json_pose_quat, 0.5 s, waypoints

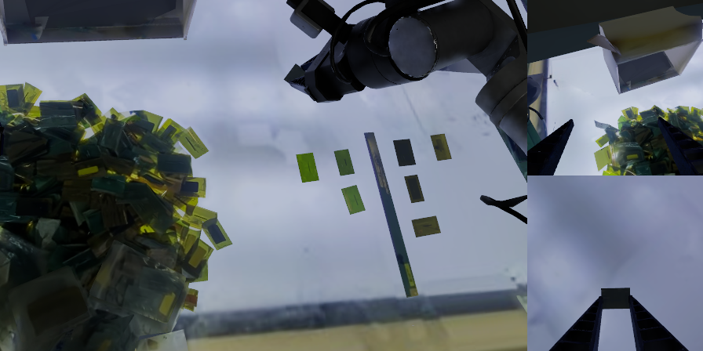R 538 -132 12, 30 34 -89, 74 -67 0, 32. L 445 320 227, 81 -21 -55, -27 -96 -3, 103. Camera 159 193 847, 26 -27 -93, -15 -96 24
{"right": {"position": [0.538, -0.132, 0.012], "rotation": [0.095, -0.889, -0.395, -0.212], "gripper": 0.032}, "left": {"position": [0.445, 0.320, 0.227], "rotation": [0.051, 0.870, -0.130, 0.472], "gripper": 0.103}}

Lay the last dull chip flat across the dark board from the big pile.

{"right": {"position": [0.518, -0.154, 0.047], "rotation": [0.075, -0.923, -0.308, -0.219], "gripper": 0.026}}
